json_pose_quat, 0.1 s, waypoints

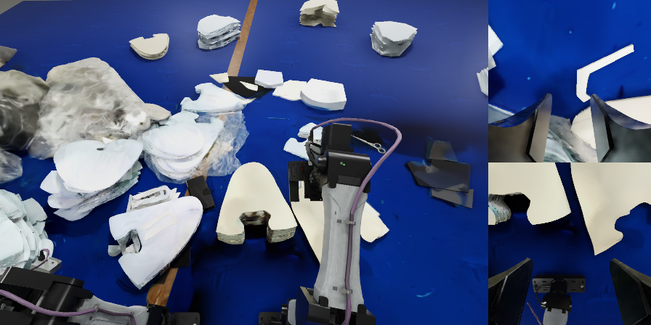R 273 -233 313, 45 -1 -89, 0 -100 0, 87. L 42 563 68, 25 3 -97, -27 -96 -10, 43. Camera -49 -56 873, 62 1 -78, 0 -100 -1
{"right": {"position": [0.273, -0.233, 0.313], "rotation": [0.002, 0.973, -0.001, 0.232], "gripper": 0.087}, "left": {"position": [0.042, 0.563, 0.068], "rotation": [0.035, -0.982, 0.143, -0.121], "gripper": 0.043}}

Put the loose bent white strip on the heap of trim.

{"left": {"position": [0.033, 0.565, 0.046], "rotation": [0.026, -0.984, 0.144, -0.100], "gripper": 0.044}}
